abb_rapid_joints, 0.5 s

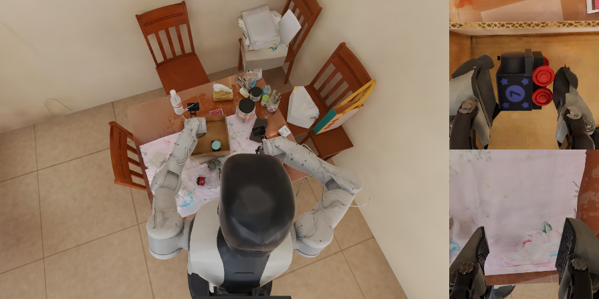R joints -17 -42 10 -107 -18 43 72, 425 -164 131, 26 7 -96, 29 -96 1, 65. L joints 39 -76 -54 -64 58 30 -66, 607 206 86, 48 6 -87, 12 -99 0, 50. Camera 35 58 1255, 33 -1 -94, 1 -100 1
T_ROB_R: MoveAbsJ [-16.7,-42.2,10.2,-107.3,-18.0,42.8,72.2], vmax, fine, tool0;
T_ROB_R: g_MoveTo 65.3;
T_ROB_L: MoveAbsJ [38.9,-76.0,-54.2,-63.8,57.6,29.9,-65.5], vmax, fine, tool0;
T_ROB_L: g_MoveTo 49.9;

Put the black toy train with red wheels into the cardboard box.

T_ROB_R: g_MoveTo 66.2;
T_ROB_L: MoveAbsJ [39.8,-78.3,-54.4,-58.2,57.0,28.2,-60.3], vmax, fine, tool0;
T_ROB_L: g_MoveTo 7.8;
